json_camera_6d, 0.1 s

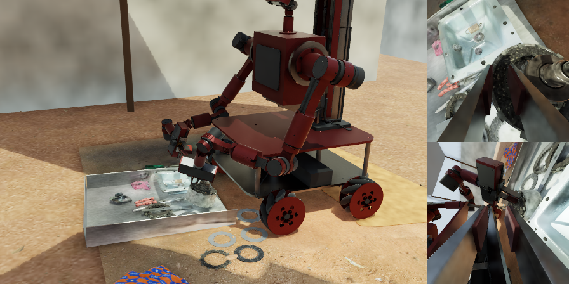R -130 44 2056, 39 50 -77, -34 86 39, 22. L -85 178 1961, -16 55 82, 96 29 -1, 18. Camera 952, 0 -94 -34
{"right": {"position": [-0.130, 0.044, 2.056], "rotation": [-0.856, -0.108, -0.505, -0.336, 0.859, 0.386], "gripper": 0.022}, "left": {"position": [-0.085, 0.178, 1.961], "rotation": [0.242, -0.781, 0.576, 0.957, 0.289, -0.010], "gripper": 0.018}}

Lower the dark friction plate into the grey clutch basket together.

{"right": {"position": [-0.130, 0.044, 2.056], "rotation": [-0.856, -0.108, -0.505, -0.336, 0.859, 0.386], "gripper": 0.022}, "left": {"position": [-0.085, 0.178, 1.961], "rotation": [0.242, -0.781, 0.576, 0.957, 0.289, -0.010], "gripper": 0.030}}
